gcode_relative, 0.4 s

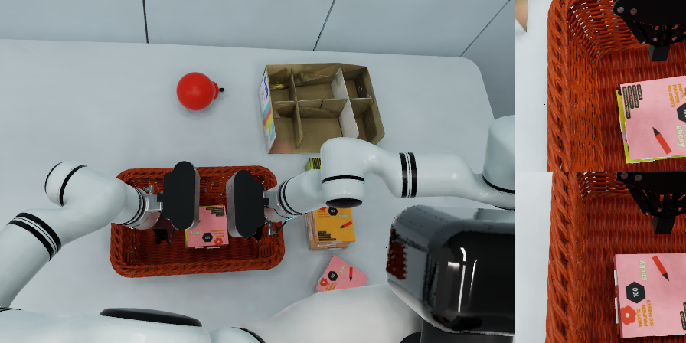R 269 84 63, 11 31 -94, 99 -3 11, 0. L 271 206 63, 14 -32 -94, -99 3 -16, 0. Camera 3 205 928, 39 -17 -91, -9 -98 15

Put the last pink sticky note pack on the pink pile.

T1 G91 G1 X2.7 Y3.0 Z-11.8 A0.3 B0.0 C2.4 S0.0
T2 G91 G1 X-3.3 Y-2.7 Z-11.0 A0.1 B0.4 C2.9 S0.0
